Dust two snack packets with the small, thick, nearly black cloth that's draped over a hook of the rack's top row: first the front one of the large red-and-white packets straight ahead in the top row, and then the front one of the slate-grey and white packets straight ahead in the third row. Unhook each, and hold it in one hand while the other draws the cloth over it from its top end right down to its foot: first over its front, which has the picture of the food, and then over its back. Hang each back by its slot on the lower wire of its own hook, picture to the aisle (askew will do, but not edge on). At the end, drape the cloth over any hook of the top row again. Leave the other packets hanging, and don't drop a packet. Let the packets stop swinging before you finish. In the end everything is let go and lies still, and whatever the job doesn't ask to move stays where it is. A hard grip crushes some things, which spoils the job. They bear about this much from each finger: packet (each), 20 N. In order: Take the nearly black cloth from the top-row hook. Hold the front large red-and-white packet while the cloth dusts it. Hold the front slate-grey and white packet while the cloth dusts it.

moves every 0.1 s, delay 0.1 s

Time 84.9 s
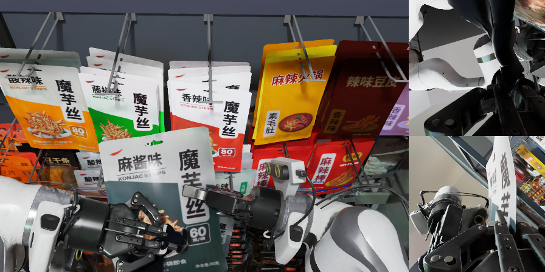C549 R493646345403481514494576564008e581671219 L495644316594533494514475596010e377689236

R499496504 L508532457502512504490
R498497500508500502500 L505509468500507500490
R497499497515500503500 L502487478498503497490e501505496
R497500496514500503500 L500483485498501497490e503501495
R497502495516500504500 L499473490496499496490
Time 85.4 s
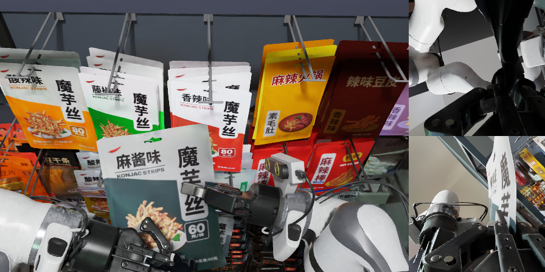C549 R493645346403479512493570571008e582670221 L497646306593534487522475594010e377692234

R497504494519500505500 L499466494495497496490
R498505494515500505500 L500472497495497497490
R498506493517500505500 L502468500495495497490
R498506492519500505500 L503464502494494497490
R498505493516500504500 L504471503495495498490
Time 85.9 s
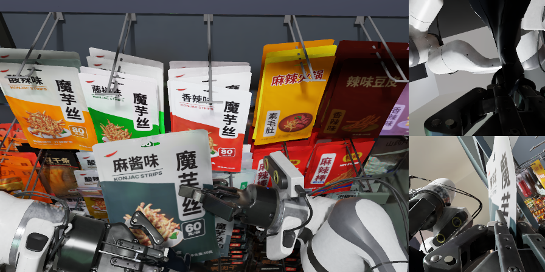C549 R492645345404473507491552585008e584668224 L496634304596527488518479596010e378690234

R498505493517499505500e511497510 L503467503495495498490
R497505492519499505500e512495512 L503463504494495497490
R497505493515499505500 L503470503495496497490
R496506492516500505500 L499467504495495497490e512484496
R496507491519500505500 L495464504495495497490e513484496
